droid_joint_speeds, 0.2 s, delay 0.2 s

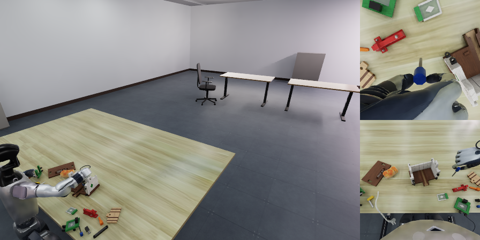R joints -70 -67 54 32 -45 -79 -3, 295 -165 188, -3 -2 -100, 22 97 -3, 15, tips -6 81 132, -3 109 131, -11 81 87, -26 81 86, -39 85 77. L joints -9 69 -77 55 -63 -37 20, 220 428 32, 58 -39 -71, 60 80 5, 23, tips 3 79 133, 2 116 134, 12 82 88, 27 82 88, 40 85 79. Camera -206 -1270 1109, 76 50 -41, 55 -84 0

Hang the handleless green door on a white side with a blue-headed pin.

[0.00, 0.00, 0.00, 0.00, 0.00, 0.00, 0.00, 1.00, 0.000, 0.000, 0.000, 0.000, 0.000, 0.000, 0.000, 0.000, 0.000, 0.000, 0.000, 0.000, 0.000, 0.000, 0.000, 0.16, 1.12, -0.09, -1.69, 0.10, 0.15, 0.54, 1.00, 0.000, 0.000, 0.000, 0.000, 0.000, 0.000, 0.000, 0.000, 0.000, 0.000, 0.000, 0.000, 0.000, 0.000, 0.000]
